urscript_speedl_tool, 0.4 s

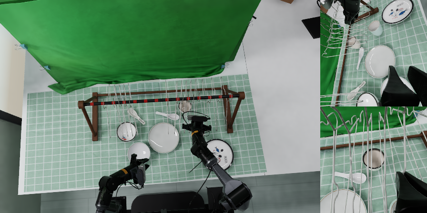R 185 1346 271, 3 69 72, 100 1 -6, 2. L -67 1282 41, 66 64 40, 5 49 -87, 25. Camera 1524, 0 97 24, 100 0 0

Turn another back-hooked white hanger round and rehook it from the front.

speedl(in_tool([0.060, 0.011, 0.007, -0.08, -0.11, -0.08]), a=5) # right
rq_move(255) # right
speedl(in_tool([0.000, 0.000, 0.000, 0.00, 0.00, 0.00]), a=5) # left
rq_move(188) # left
